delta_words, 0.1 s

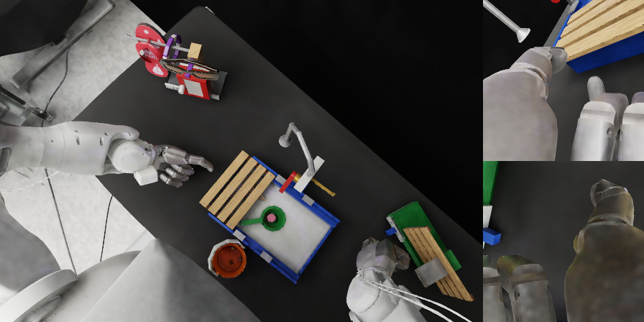R 356 925 -66, 64 75 -18, -5 -20 -98, 91, tips -58 -48 198, -55 -154 196, -19 -80 96, 0 -82 92, 20 -87 81. L -87 930 184, 94 -5 -33, 4 100 -3, 31, tips -43 81 196, -42 120 197, -17 78 100, 1 80 93, 21 83 84. Camera 998, 0 98 21, 100 0 0

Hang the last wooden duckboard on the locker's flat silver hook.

R right 0 tipaway 0 open 3t500500500i500500500l500500500 L right 2 down 2 near 3 cw 1 tipleft 1 close 1r500500500
